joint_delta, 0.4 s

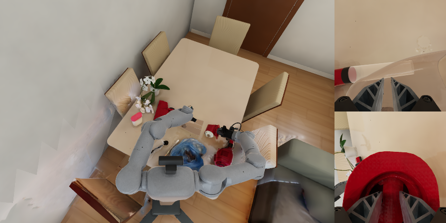R joints -36 -17 -5 -59 136 50 32, 436 -390 89, 50 67 -55, -38 -40 -83, 19. L joints 176 110 -132 -45 -153 33 21, 535 -173 109, 37 -21 -91, -52 -85 -1, 9. Camera -146 38 1389, 50 -3 -86, -1 -100 2

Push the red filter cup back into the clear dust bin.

R483451499486552450476481 L509501503493498512500501
